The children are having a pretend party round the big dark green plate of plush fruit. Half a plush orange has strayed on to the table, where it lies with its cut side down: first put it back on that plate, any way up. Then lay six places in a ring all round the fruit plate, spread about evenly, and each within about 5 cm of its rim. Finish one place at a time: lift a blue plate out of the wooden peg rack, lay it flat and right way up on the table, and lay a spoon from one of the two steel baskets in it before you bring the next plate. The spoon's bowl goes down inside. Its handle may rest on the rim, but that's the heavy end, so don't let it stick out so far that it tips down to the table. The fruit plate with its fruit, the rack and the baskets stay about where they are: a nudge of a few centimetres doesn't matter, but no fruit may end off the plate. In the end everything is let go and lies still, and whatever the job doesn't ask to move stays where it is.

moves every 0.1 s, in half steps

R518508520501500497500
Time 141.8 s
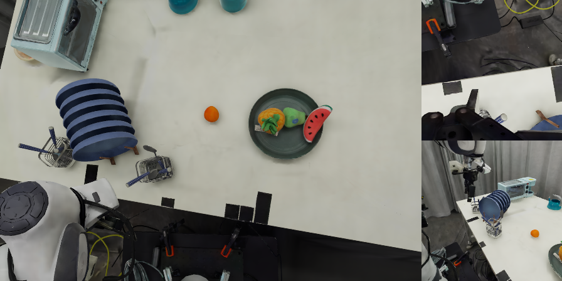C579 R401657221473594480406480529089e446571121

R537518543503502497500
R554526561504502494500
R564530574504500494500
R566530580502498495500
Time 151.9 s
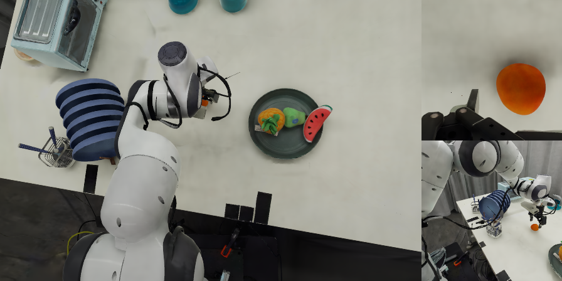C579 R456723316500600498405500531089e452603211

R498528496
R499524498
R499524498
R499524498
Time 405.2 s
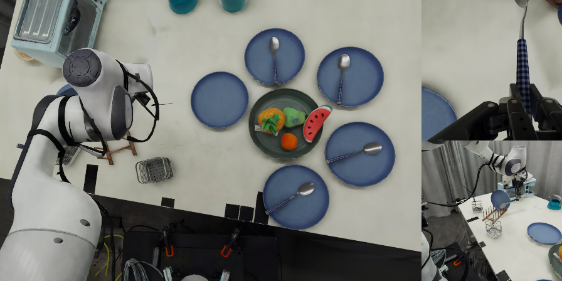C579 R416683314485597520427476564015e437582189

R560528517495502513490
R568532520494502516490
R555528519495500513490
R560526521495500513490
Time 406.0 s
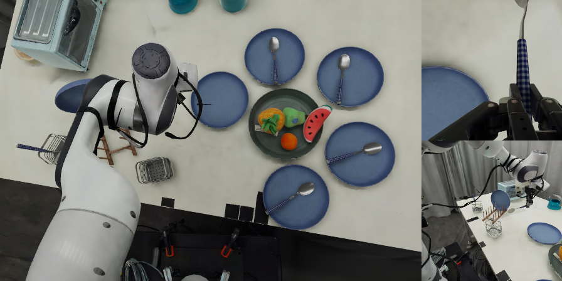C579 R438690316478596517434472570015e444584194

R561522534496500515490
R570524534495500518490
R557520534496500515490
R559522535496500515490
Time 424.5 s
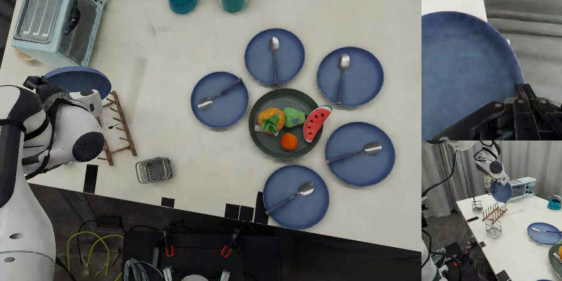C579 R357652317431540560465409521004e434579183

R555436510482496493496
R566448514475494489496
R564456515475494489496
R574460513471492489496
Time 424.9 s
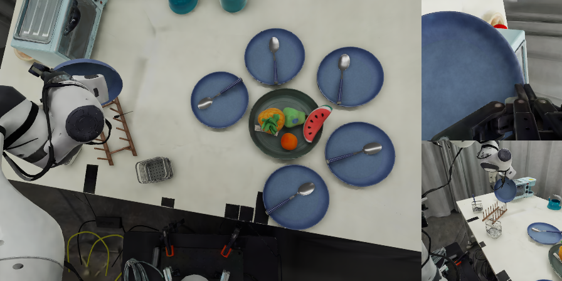C579 R368650320434553553457415531004e436578182

R578464509468492488496
R568464509472492491496
R571468503471492489496
R573474496470492487496
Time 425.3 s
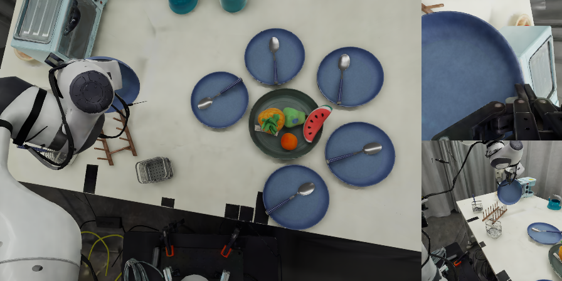C579 R380651321437566541448425541004e439578183

R566476495473492488496
R567484488473494488496
R567494483473494488496
R569502478470494487496
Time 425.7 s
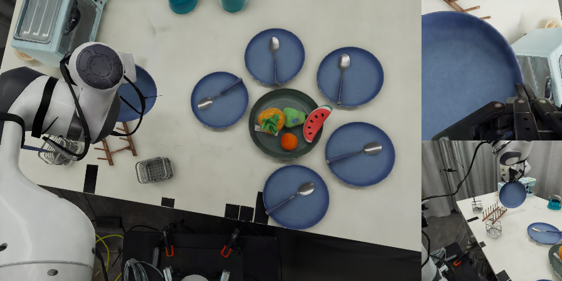C579 R392655318442576529440436549004e442578183

R568508472472494486496
R567510468472494486496
R564514462475494487496
R545500473481496491496
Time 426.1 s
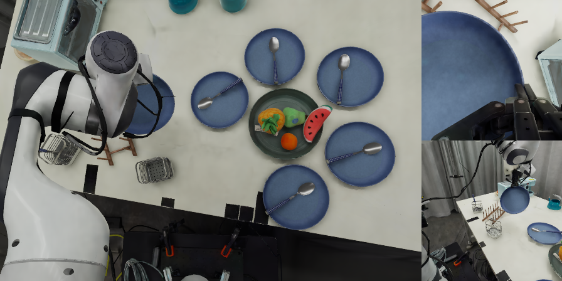C579 R403661311448584516434448554004e444578184

R543502470481496491496
R547506464480496489496
R556514453477496488496
R545504464483496490496
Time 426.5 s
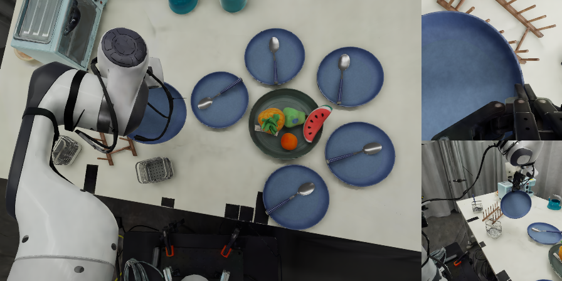C579 R410667306452587507430457557004e445579185

R548510461481498491496
R549514454480496489496
R557520446476496486496
R545510458482498488496
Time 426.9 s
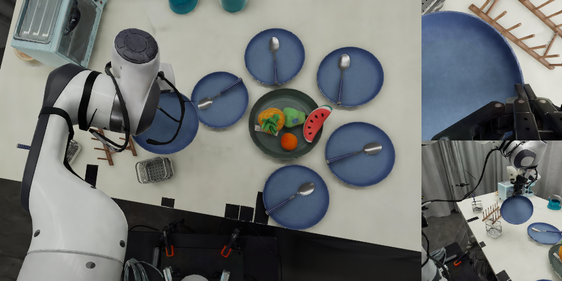C579 R417673300457590498426466558004e446579186

R547512457482498488496
R549514452479498487496
R556522444476496486496
R545512458480498489496
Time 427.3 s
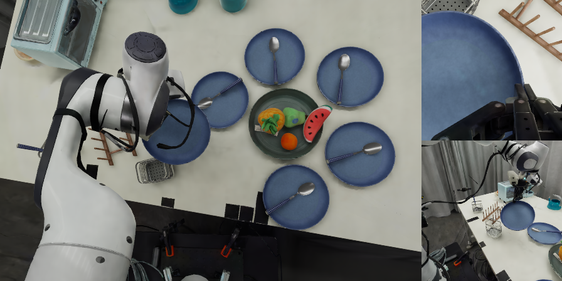C579 R424679293463592488423477559004e447580187

R547514457480498489496
R550516456478498486496
R558524448476496485496
R544512461481498487496
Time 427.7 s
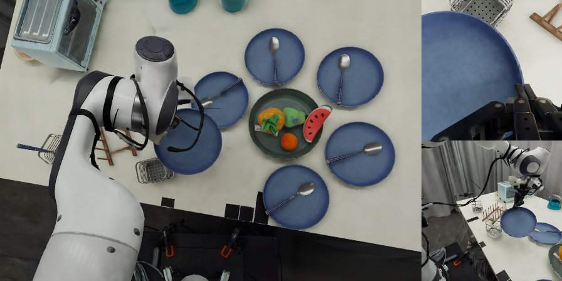C579 R432686286469593478420487558004e447581189

R546516460481498487496
R548518456478498486496
R556524449476498485496
R544514461481498487496
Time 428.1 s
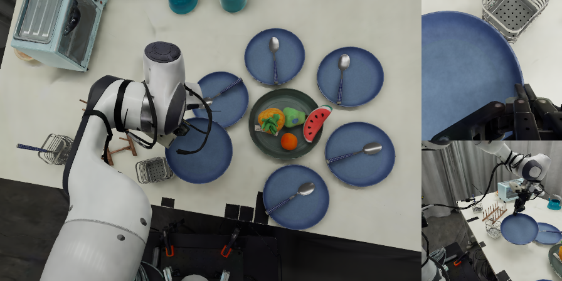C579 R439693279476592468418498557004e448583191

R546516460481498487496
R548518456478498486496
R554526450475498483496
R542514462478498486496
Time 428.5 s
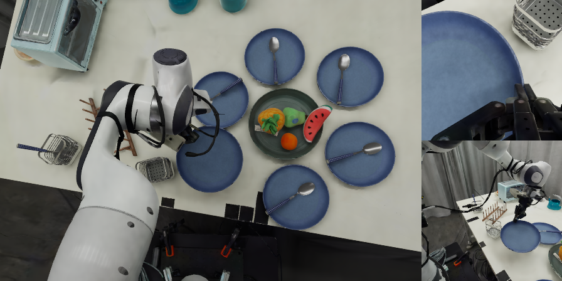C579 R446700272483589458416509554004e448585194

R542524466481498487496
R541530469481498487496
R543534470481498487496
R538548477484500488496
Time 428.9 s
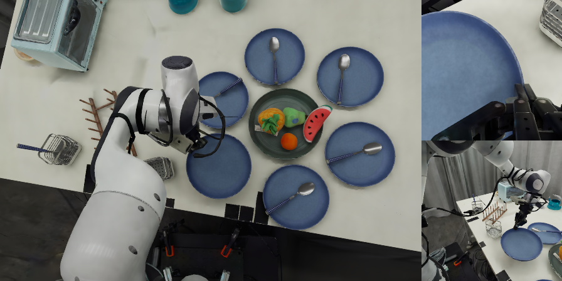C579 R451708267489586450416518550004e448588198

R532554483486500489496
R524540494491502491496
R516536506497502493496
R513528514
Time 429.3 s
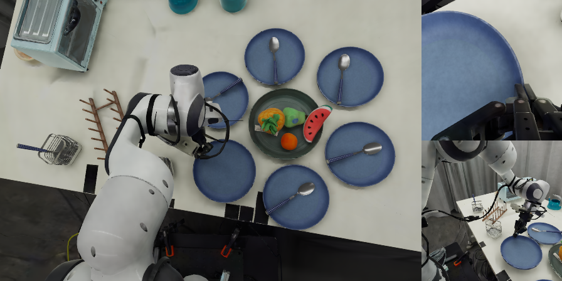C579 R454719264492583446416523549004e449593203

R510522517
R511514519
R511510519
R509504520
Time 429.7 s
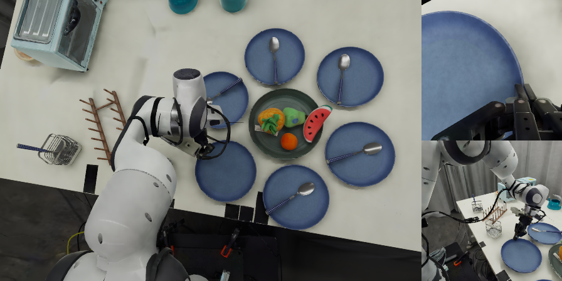C579 R455724263492584446416524549004e449595205

R509502520
R509500520
R510500522
R510500522
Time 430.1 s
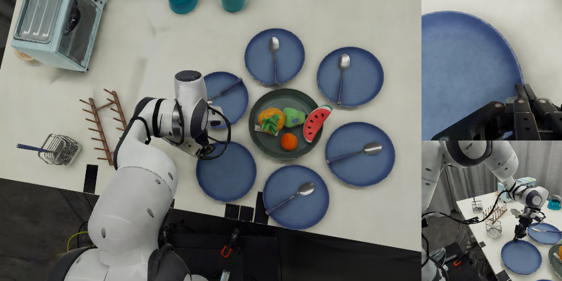C579 R455727263492584446416524549004e449596206

R508500523
R508500523
R508500523
R508500523
R508500523
R509500520
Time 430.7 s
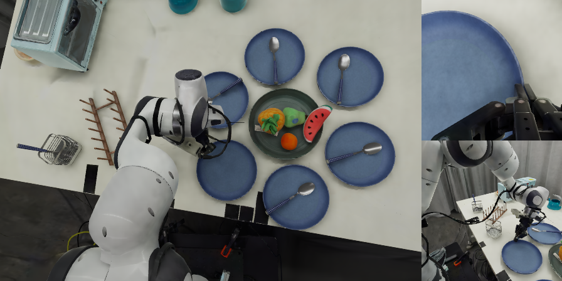C579 R456727265493584446416524549004e449597206

R505498515
R501498508
R500498504
hold
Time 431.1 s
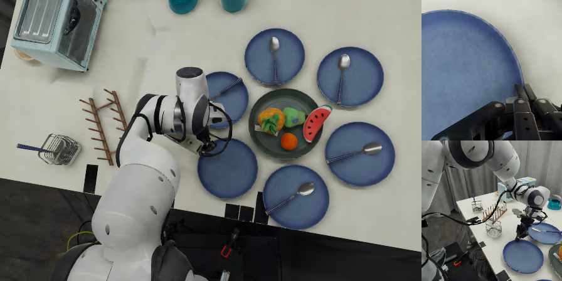C579 R456727266493584446417525550004e449598207

hold
hold
hold
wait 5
R497498499498500501519
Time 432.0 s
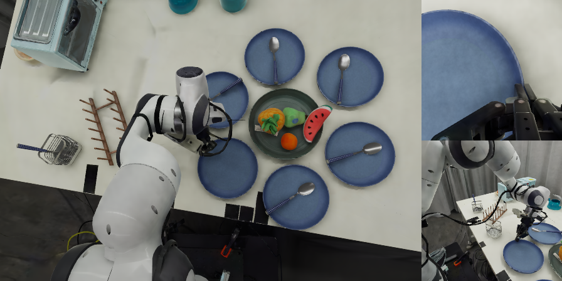C579 R457727266493584446417525550005e450598207

R497498499498500501519
R497498499498500501517
R499496498498500501507
R501492497
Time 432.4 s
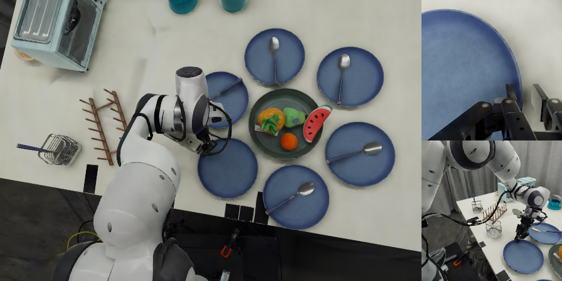C579 R456727267493584446417525549023e450598208

R500492496
R500492496
R500494496
R498494496
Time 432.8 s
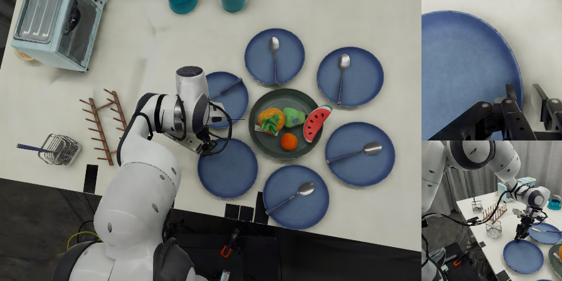C579 R456727266493584446417525549023e450598208

R499496498
R499496498
R502470514
R503444531
R482414548505494502540
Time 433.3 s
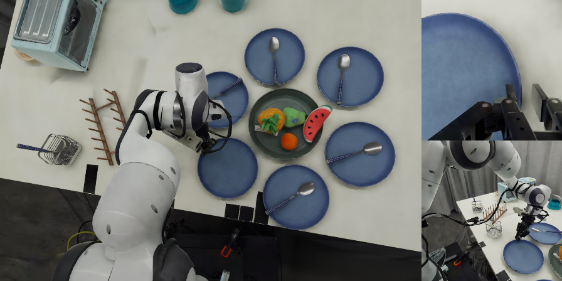C579 R456723269493583445417525549025e449598207

R460396557508486503540
R433414541509478505540
R416440522509470505540
R409466503509466505534
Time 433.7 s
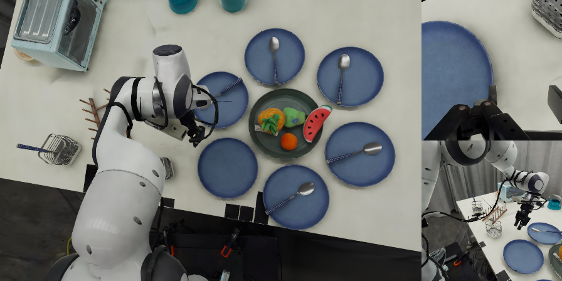C579 R446710275495586449412521543061e447595205

R432486495506472504525
R436490489506472504515
R435488487509470505505
R426484487511466506500
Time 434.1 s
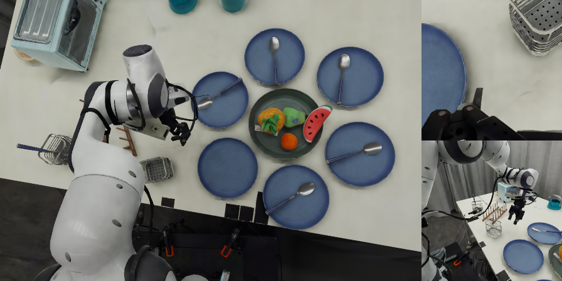C579 R434707276499587450407518533081e443593203

R440488488511472504500
R435486487511472506500
R432488489511470506500
R423488490514466507500
